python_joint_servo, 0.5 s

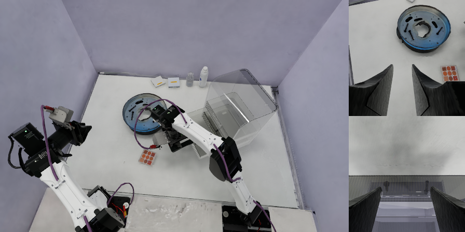R joints 52 131 122 -85 9 -67, 310 -24 104, 8 -17 -98, 89 46 0, 74. L joints 49 52 60 -48 62 34, 240 369 288, 91 -30 -30, -30 -95 2, 28. Camera -83 4 943, 52 4 -86, 8 -100 1
right.servo_j([0.899, 2.288, 2.137, -1.489, 0.162, -1.168])
right.gripper.move(0.074)
left.servo_j([0.858, 0.905, 1.052, -0.831, 1.091, 0.599])
left.gripper.move(0.028)

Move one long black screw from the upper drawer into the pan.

right.servo_j([0.915, 2.312, 2.196, -1.498, 0.126, -1.136])
right.gripper.move(0.086)
left.gripper.move(0.029)
